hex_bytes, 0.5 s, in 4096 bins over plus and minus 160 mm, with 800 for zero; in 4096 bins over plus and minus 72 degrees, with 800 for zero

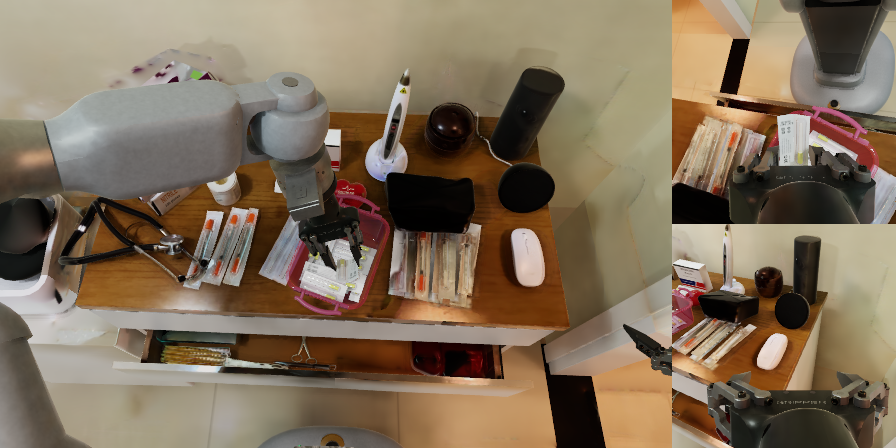R 459 686 191, -30 60 74, 94 3 35, 102. L 17 736 284, 27 92 -28, -96 23 -17, 35. Camera 852, 0 90 44, 100 0 0

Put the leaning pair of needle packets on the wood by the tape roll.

8008008008008008000005599616C376A71084AB43
